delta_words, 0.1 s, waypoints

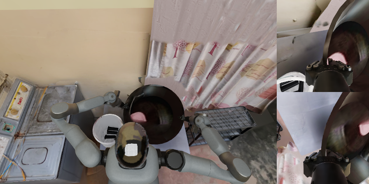R 385 1253 584, -32 81 49, -91 -41 7, 13. L -61 1253 665, 47 87 16, 86 -41 -29, 12. Camera 1560, 2 83 56, 100 -2 0

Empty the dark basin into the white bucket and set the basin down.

R right 9 down 22 near 14 tipaway 0 close 13 L right 8 down 21 near 4 tipaway 0 close 12
